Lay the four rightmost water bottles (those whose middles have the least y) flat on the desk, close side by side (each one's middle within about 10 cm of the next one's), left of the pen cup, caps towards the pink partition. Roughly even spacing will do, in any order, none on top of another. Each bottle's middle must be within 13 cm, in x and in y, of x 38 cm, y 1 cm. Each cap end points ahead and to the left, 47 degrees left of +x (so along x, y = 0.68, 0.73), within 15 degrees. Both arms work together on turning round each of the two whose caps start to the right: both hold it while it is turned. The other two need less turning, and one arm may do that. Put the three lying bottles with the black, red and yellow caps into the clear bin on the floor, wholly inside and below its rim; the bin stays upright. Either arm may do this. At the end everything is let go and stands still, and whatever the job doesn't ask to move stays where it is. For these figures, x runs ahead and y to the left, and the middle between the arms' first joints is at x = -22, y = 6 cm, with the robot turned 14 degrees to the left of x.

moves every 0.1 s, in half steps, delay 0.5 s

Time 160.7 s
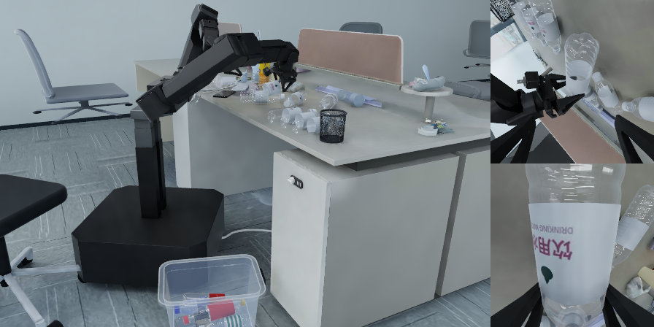C520 R540591715491592539454461580054e482539650 L500569718582548468483573567084e445518801

R515534448470502499490 L522492484491518493500
R521548446472504501490 L523490486491516493500
R519548450474504501490 L523486488491512495500
R511548467482502504490 L529482485491514495500
R506542483489500507490e525530493 L532476483491516491500
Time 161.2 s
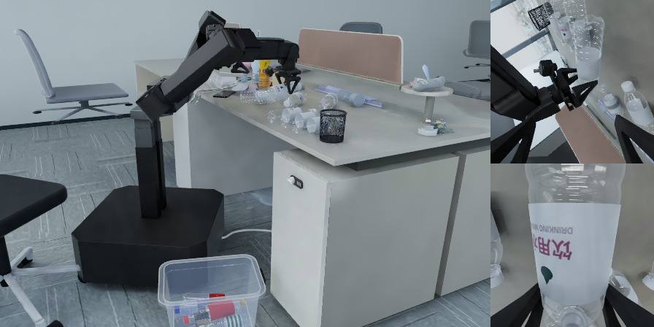C520 R545593699501600510453492588054e479536651 L506566712576537447500582558084e453524809

R505542489491500509490e527534491 L533480487489512495500
R502534502501500508490 L525484493494508497500
R502514498 L521484494495508494500e510506501
R504502500 L521482494495508492500
R502504500 L524490498496504496500
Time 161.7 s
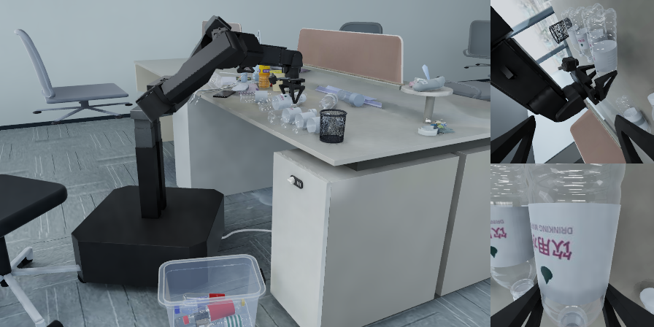C520 R549604687499599489455510589054e482539653 L510563707568530433514585551084e460529812

R500506498 L526498499498502498500
R500510498 L522496498498504498500
R498514496 L522494498498504496500
R498514498e507514487 L522494500498504496500
R498510496e507512485 L518496502
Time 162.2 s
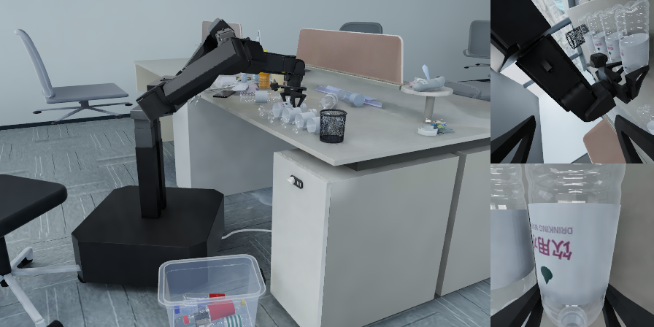C520 R549610688496599489455508589054e486543652 L513559704561524424522587545084e463532814

R492508503 L515498505
R494502497 L510500503
R494502497 L508502503
R494502497 L508502503
R494502497 L508502503
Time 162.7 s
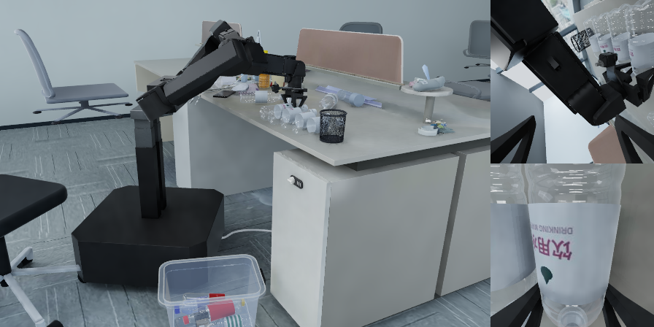C520 R550612688497599488455509589054e487544652 L516558703556523421525587543084e466534814

R494502497 L506502501
R496502496 L504502502
hold
hold
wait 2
R500502500498500500516
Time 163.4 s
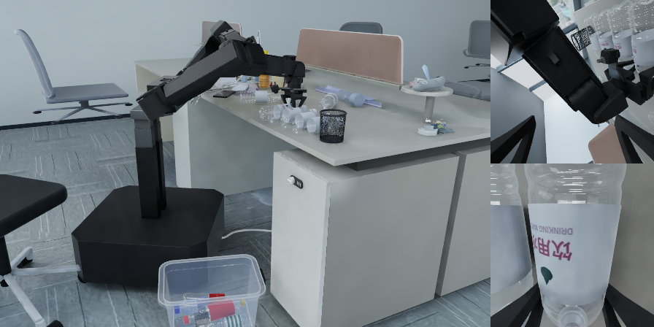C520 R550612688496599489455508589054e487545651 L517558703557522421525587543084e466534814

R500502500498500500516
R498466504505500489513
R499428508512498477500
R498390500517498472500
R501372492521498470500
R500388480525498471500
